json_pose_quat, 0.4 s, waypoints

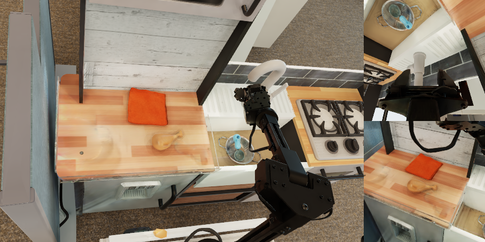R 374 -154 269, 47 -39 -79, 63 78 0, 49. Camera -14 250 876, 44 -30 -84, -10 -95 29
{"arm": {"position": [0.374, -0.154, 0.269], "rotation": [0.305, 0.316, 0.892, -0.110], "gripper": 0.049}}

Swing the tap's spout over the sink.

{"arm": {"position": [0.414, -0.153, 0.311], "rotation": [0.373, 0.332, 0.855, -0.140]}}
